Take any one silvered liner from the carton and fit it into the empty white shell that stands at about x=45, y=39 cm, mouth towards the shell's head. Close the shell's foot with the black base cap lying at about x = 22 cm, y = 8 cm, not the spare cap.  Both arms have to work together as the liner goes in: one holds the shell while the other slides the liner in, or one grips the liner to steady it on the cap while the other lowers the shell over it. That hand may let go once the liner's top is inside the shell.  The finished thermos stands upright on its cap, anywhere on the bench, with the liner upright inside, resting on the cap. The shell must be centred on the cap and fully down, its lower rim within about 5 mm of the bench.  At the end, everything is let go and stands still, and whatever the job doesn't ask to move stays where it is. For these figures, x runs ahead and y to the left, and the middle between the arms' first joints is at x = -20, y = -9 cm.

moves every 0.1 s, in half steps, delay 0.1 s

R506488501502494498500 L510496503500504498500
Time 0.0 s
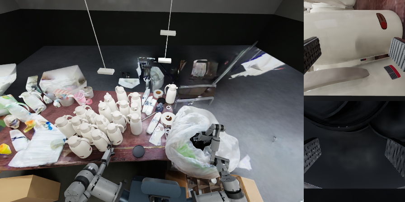C547 R625780368500600503600500490082e633751318 L411784366506535593495594465083e371747224

R507474505506490497500 L520498502497508492500
R523450504511478493500 L539486510497516486500
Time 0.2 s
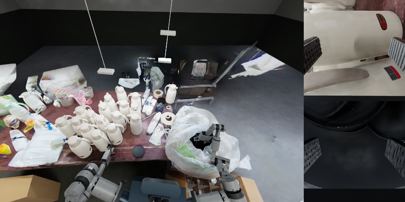C547 R626778368501600504600500494082e635750318 L412784367510535593496593465082e369747226

R535428504515466490500 L556478514498522484500
R555408502519458486500 L564474517498524482500
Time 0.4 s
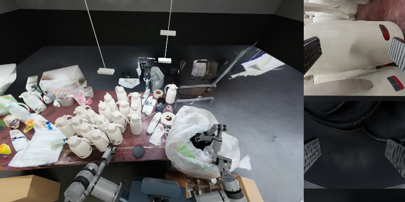C547 R630771368503600510600496507082e639747319 L419781369520535592499594465082e363746231

R568396497520454484500 L564476517496524482500
R581400490516456480500e602428495 L566474519498526482500
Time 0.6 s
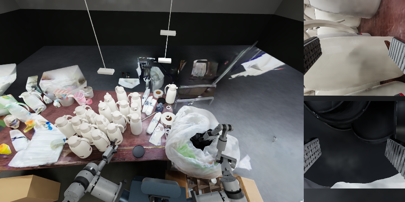C547 R636761367506598517596490525082e648741319 L425778371530534589501593464082e357746237

R586406481512460479500e609424483 L564476519498526480500
R599418470508466479500 L561474522496524482500
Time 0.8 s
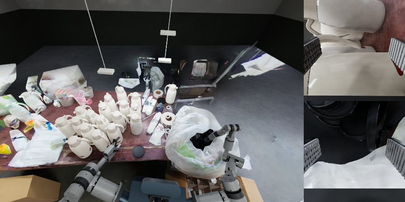C547 R645751365510597523590482539082e658733318 L433773373542531586505593464082e352745246

R605430461504470479500 L559472524496522482500
R607448451498480478500 L557468526494522485500
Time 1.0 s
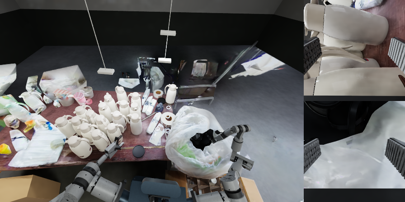C547 R653745362513596525585476547082e666728315 L438771375549529582507593463082e349745252

R609462444494486477500e591442428 L551464531492520485500e455476609
R610478438490492477500e588448414 L544460538491516487500
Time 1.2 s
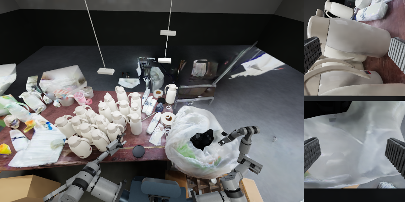C547 R664740356519595525579470554082e675723309 L444767378557528577510591460082e344743263

R614488432488500477500 L537458542489512489500
R609502428484506478500 L531456545487508491500
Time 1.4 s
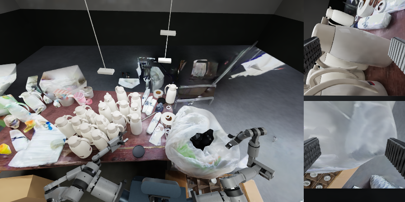C547 R676738349526594521575466557082e684718300 L449763382563528573512589456082e340739275

R607512425482508478500 L523454548487506493500
R605518423482512478500e543478413 L515452549485504493500
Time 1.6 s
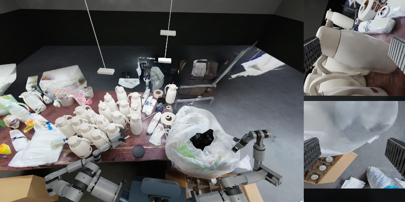C547 R687739342534593515573464559082e689716292 L452758387565529570513587452082e337733287

R603522423482514480500e537478414 L507452552483500496500
R604524421480514480500 L504452554484498500500e486396600
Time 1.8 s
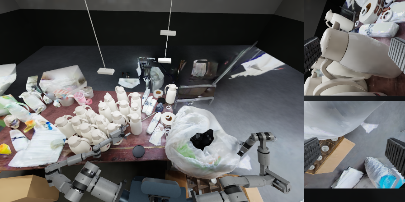C547 R701741332544590505572462558082e693713281 L453751394567532567515582445082e334723301

R602524421480516478500 L502452554484498500500e493390591
R596534420482514480500 L496452555484496502500
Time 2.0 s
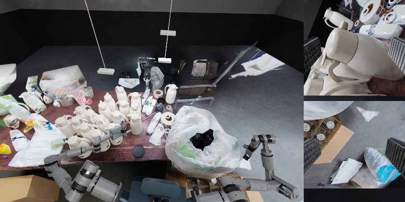C547 R712744324551586496572460557082e696713273 L454746399567536565516579440082e334712311

R592544420484512482500 L490452555482492504500
R580564421488508485500 L478452555483486508500
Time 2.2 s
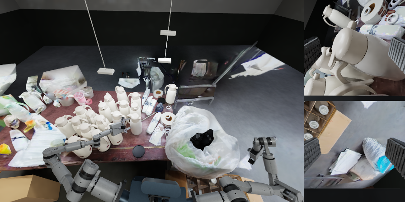C547 R722748316557582489571458556082e696714265 L453741405565542564516574435082e334700318

R571578424493504489500 L467452554485482514500
R551596430499502494500 L461456546488478517500
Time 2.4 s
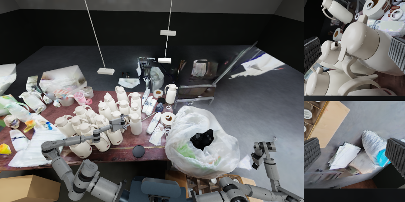C547 R730756309560579486570457557082e695718255 L450736410558549565518571432082e336690323

R534608436504498496500 L456462541488476519500
R512620444508494501500 L457470533486478520500
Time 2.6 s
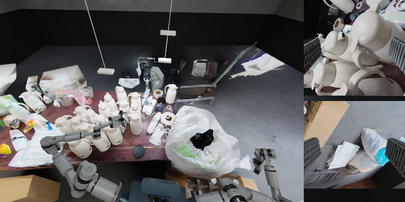C547 R734767303562578489568454557082e692724244 L445733415548556568518569430082e338684327

R499624452513492505500 L461472528484478520500e533488545
R487624457515490508500e436544388 L466476520480482520500e539494550
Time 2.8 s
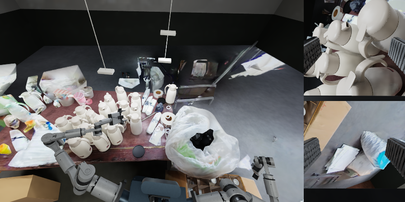C547 R735779299561579495567452557082e686730233 L439730417537564568518566427082e341681332

R480626458518490514500e432534392 L475478513478486518500
R471622455518494522500 L479482508476488517500
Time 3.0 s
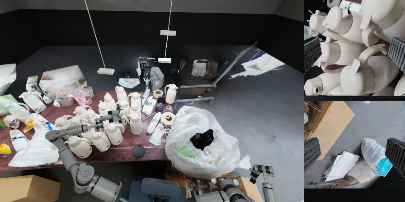C547 R734789297559581501566451557082e681733224 L436729418531570565517563424082e345680335

R463620450519498530500 L480486504474490517500
R455606452520502542500 L482490500471490515500
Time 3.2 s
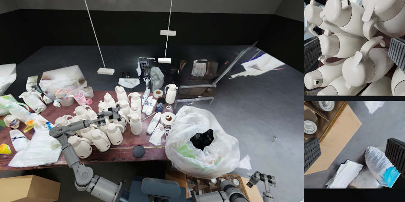C547 R729805291548587511570455555082e672736213 L433727419521579557516555418082e351677342

R448594449520506552500 L484490498471490515500
R449566457516510555500e489484471 L484492498471492515500e561486546
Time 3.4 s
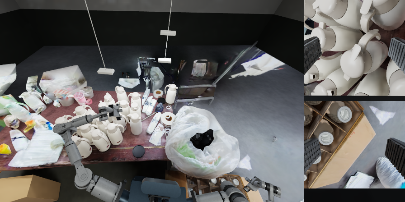C547 R723815286530594517578466552082e668737207 L430725418514586549516547413082e356674346

R450546463514512557500e507482489 L486492497471492515500e563488544
R457530472511510549500 L490498499479494510500
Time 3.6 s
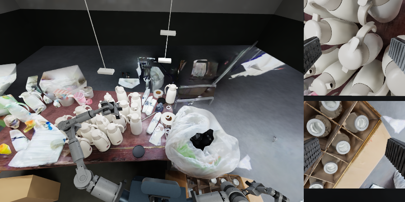C547 R717820282510597521586481547082e668735205 L428724418508591540516538409082e362672350

R465522477508510539500 L494500501487496507500
R475514489507506527500 L496504498492496505500
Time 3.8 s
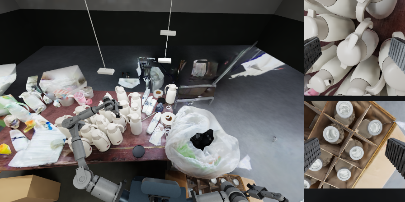C547 R715822279499597523589490544082e668735205 L428723418506593537515536408082e365671352

R485510495504504518500 L500506500
R492506501501502508500 L498506500
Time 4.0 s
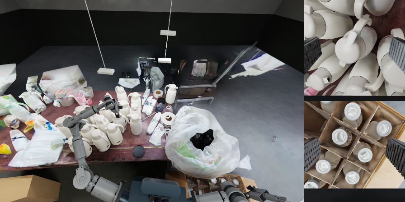C547 R712823277490596525591499542082e669735206 L428724418504594535515534407082e367671353

R496504504 L498506498
R496502502 L498508498
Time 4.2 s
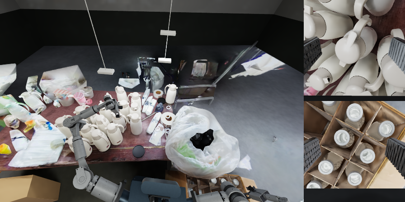C547 R712823277489596525591500541082e669735207 L428723418504594535515534407082e367671353

R496502504 L498508500
R498502504 L498504500
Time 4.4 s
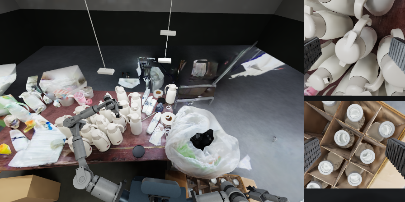C547 R712823278489596525591500542082e669735207 L428723418504594535515534407082e367671353

hold
hold
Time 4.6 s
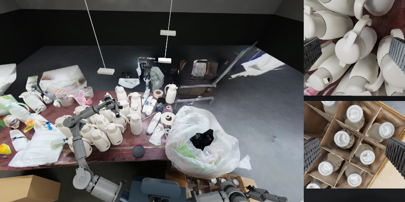C547 R712823278489596525591500542082e669735207 L428723418504594535515534407082e367671353

hold
R496510498 L500508504496504498500
R492520499502500500500 L499514506494508497500
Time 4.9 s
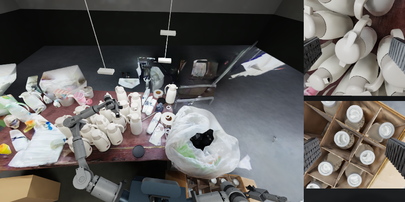C547 R712824278489596525591500542082e669736207 L428724418505594534515533407082e367671353

R480542498506500501500 L497526512487514493500
R472560499506500503500 L496536517483522492500
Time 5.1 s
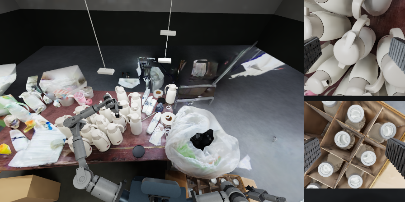C547 R711826278489596526591499542082e668737207 L427726419507595531512530405082e367672353

R463582496507502505500 L496540519481522492500
R460596498509502505500 L496540519481520492500
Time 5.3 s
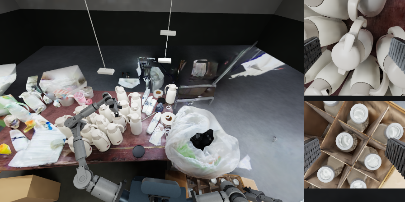C547 R708834278488595529591499542082e664741207 L427730421512596524504523403082e368674354

R461598496509502505490 L496538521481522490500
R470594499507502505490 L496540521479522490500
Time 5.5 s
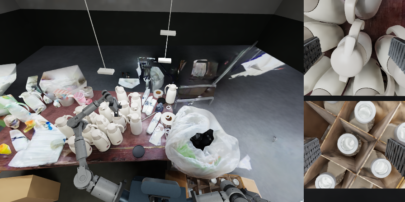C547 R703846277486594532591499542080e659747209 L427734424519597514494515401082e372676357

R480584500504502504492 L498540518479520492500
R488572503 L500538518481522492500
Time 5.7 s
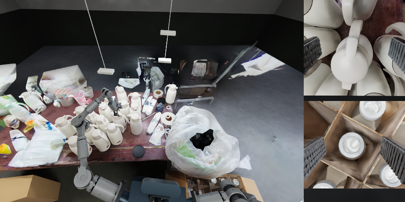C547 R702853276486593533591499541070e657751211 L426738425522597507488510401082e376677359

R492550503 L499528514487516493500
R496532502 L499520510491508495500
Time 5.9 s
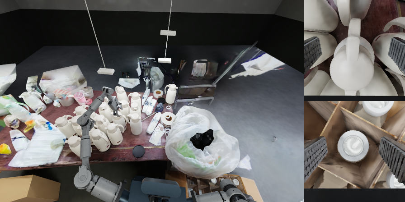C547 R700861276485593534591499541069e655754215 L425743427524597498480503402082e384679362

R498514500 L501510506494504499500
L502504502e517506506
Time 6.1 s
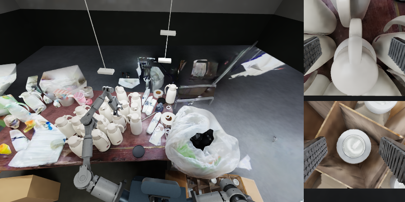C547 R701863276486593534591499541069e655755216 L425744428526597495478501403082e387680363

hold
hold
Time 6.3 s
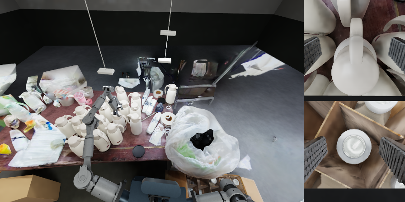C547 R701863277486593534591499541069e655755216 L426743428525597495477501403082e389680364

hold
hold
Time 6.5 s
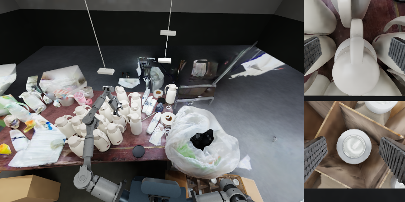C547 R701863277486593534591499541069e655755216 L426743428525597495477501403082e389680364

R500506502 L504508498500500500463
R500514502 L508516495500502500463
R500520502 L509524493500502500470
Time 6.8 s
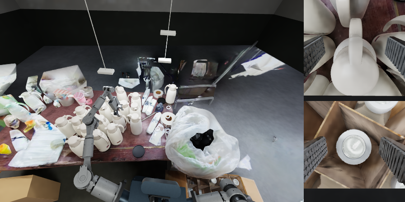C547 R701864277486593534591499541069e655755217 L426745427525597494476500403056e389681364

R500524502 L509530493500502500490
R500524504 L509534493500502500507
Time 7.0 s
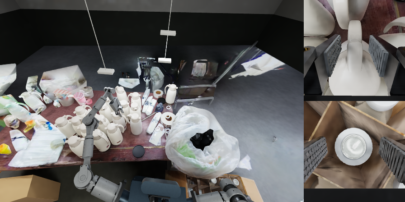C547 R701867277486593534591499541069e655756219 L428748427525597494475500403039e388683364

R500522504 L510536495500502500506
R500522502 L508536495
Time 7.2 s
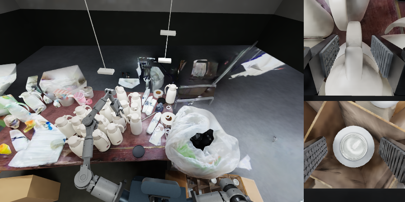C547 R701869277486593534591499541069e655757221 L429752426525597494475501403044e387685364

R500522500 L508538497
R500518502 L508532497
